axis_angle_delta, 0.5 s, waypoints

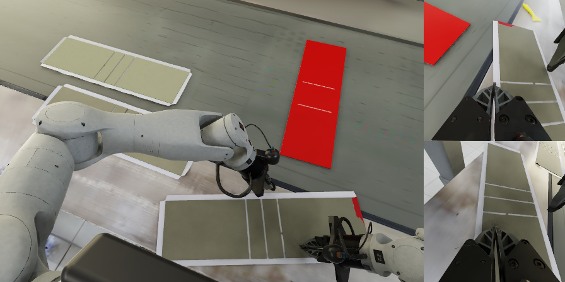R 274 -213 32, -4 61 -79, 89 38 24, 0. L 401 -97 32, 4 -60 -80, -89 -38 24, 0. Camera 91 -41 771, 45 19 -87, 38 -93 0

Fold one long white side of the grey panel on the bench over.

right position: 0.1 0.1 -0.9; rotation: 0.03 -0.02 -1.00 0.4
left position: -0.1 0.0 -1.1; rotation: -0.51 0.78 -0.37 0.3
